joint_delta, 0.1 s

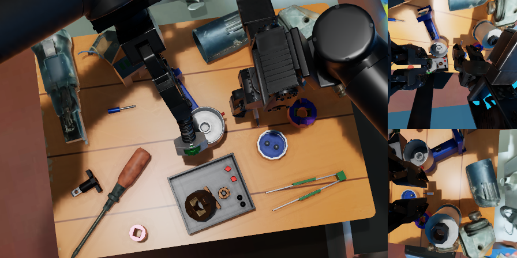R joints -56 -17 64 -62 -124 65 -69, 429 -69 52, 0 0 -100, 27 -96 0, 25. L joints -87 19 -111 -60 63 52 -75, 394 63 164, -57 -45 -69, -67 -24 70, 7. Camera 192 28 1016, 19 1 -98, 7 -100 0

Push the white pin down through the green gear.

R491500516506494494503500 L500500500500500500500493
